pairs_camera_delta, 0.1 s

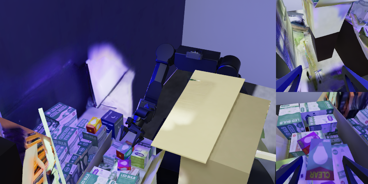R -56 252 1625, -50 82 -29, -82 -33 47, 74. L 316 192 1942, -65 72 -25, -68 -41 61, 74. Base. Camera 1427, 0 -83 -56

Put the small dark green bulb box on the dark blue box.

R: position x=-3 y=+6 z=+0 rotation rx=+0.0 ry=+0.0 rz=+0.3 grip=+1 | L: grip=+1 | base forward=+0 left=+0 turn_left=+0.0
